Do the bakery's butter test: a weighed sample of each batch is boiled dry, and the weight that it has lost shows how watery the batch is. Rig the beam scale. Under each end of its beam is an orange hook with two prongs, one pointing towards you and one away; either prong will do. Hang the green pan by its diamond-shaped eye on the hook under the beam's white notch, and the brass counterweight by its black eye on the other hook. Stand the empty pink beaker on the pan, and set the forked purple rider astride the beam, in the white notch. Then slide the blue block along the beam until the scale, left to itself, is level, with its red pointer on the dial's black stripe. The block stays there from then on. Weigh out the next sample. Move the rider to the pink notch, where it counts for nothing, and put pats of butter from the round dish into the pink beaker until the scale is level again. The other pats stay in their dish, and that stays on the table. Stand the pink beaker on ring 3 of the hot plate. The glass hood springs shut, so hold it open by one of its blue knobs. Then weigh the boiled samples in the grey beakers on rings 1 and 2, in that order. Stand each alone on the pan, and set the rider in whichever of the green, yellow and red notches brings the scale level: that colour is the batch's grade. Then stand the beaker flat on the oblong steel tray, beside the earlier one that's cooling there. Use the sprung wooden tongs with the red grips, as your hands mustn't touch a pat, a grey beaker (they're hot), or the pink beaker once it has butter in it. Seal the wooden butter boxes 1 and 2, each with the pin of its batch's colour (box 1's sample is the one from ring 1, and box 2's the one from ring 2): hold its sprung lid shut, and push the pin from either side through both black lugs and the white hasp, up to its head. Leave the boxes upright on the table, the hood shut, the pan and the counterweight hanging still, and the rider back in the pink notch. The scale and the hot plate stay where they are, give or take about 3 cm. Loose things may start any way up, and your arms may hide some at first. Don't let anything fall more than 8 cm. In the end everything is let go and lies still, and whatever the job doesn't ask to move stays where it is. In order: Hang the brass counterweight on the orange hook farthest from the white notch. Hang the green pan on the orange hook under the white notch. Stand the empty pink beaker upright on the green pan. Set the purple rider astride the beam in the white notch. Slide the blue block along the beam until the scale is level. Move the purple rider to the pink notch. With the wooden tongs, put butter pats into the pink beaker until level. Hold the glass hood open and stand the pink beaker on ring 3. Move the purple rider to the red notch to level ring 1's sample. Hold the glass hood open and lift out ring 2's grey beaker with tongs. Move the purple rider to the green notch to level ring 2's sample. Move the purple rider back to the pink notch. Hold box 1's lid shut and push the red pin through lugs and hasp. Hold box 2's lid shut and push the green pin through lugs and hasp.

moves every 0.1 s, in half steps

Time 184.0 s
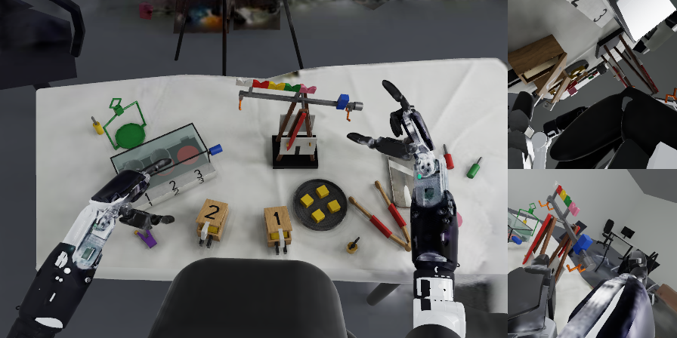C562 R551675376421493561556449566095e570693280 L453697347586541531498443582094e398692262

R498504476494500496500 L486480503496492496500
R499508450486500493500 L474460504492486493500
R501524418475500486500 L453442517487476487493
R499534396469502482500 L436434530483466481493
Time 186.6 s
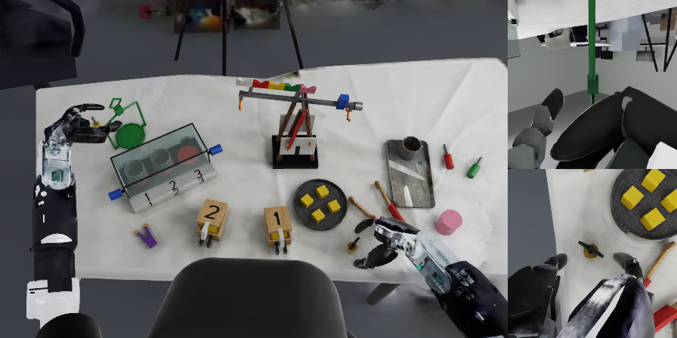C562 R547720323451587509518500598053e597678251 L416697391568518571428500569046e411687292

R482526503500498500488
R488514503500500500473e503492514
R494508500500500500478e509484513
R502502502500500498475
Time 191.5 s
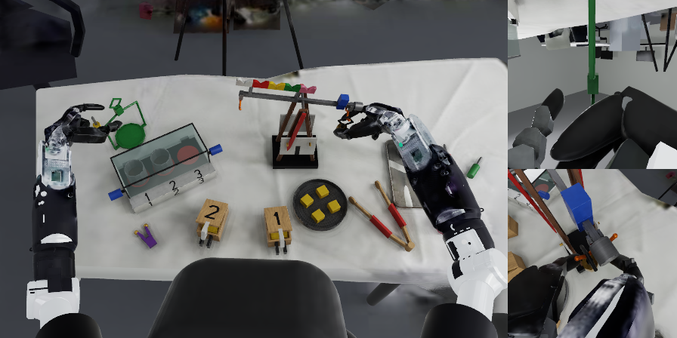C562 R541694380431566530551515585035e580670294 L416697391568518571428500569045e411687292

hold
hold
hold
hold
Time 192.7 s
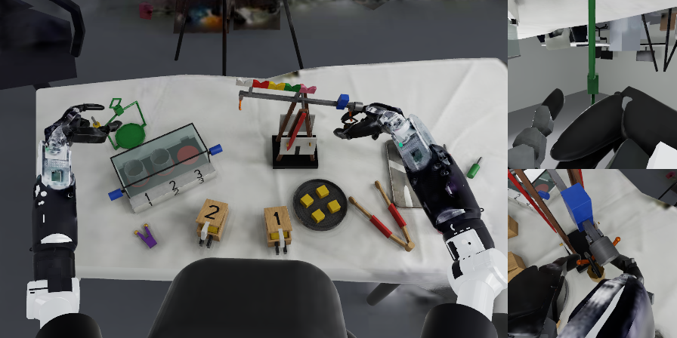C562 R541694380431566530551515585035e580670294 L416697391568518571428500569045e411687292

hold
hold
hold
hold
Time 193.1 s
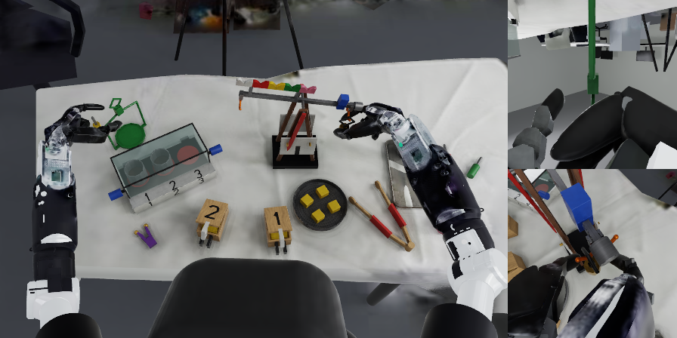C562 R541694380431566530551515585035e580670294 L416697391568518571428500569045e411687292

hold
hold
hold
hold
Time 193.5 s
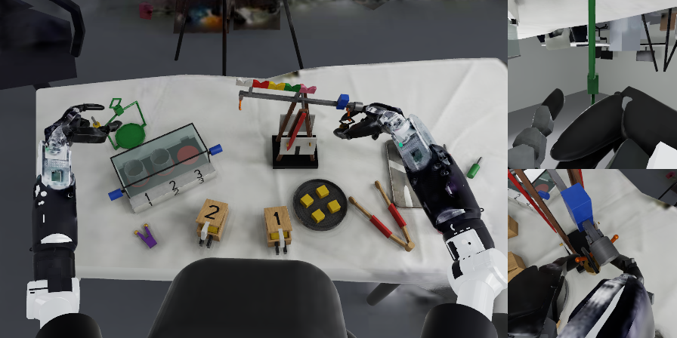C562 R541694380431566530551515585035e580670294 L416697391568518571428500569045e411687292

hold
hold
hold
hold
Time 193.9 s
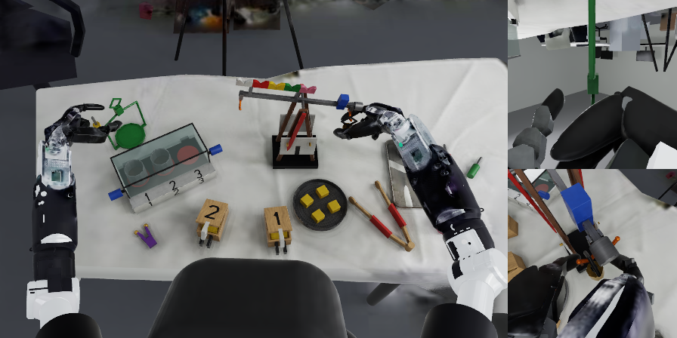C562 R541694380431566530551515585035e580670294 L416697391568518571428500569045e411687292

hold
hold
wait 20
R515492491 L509506509
R533484482 L519514521
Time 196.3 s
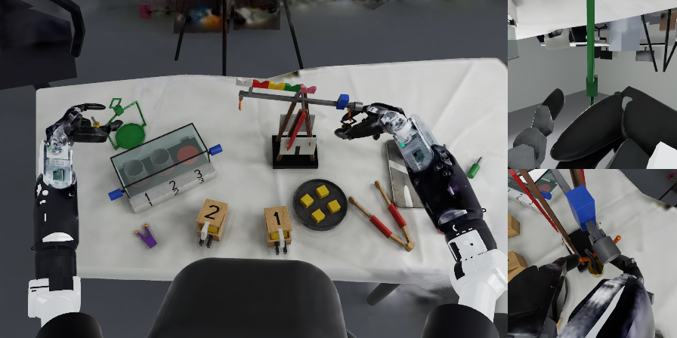C562 R542692378431566530550515585035e582669293 L417698392568518571427500569045e412687293

R545482479 L523512523500500500491
R545484479 L521506521500500500491
R527492488 L513502515500500500481
R512500495 L511502509500500500484
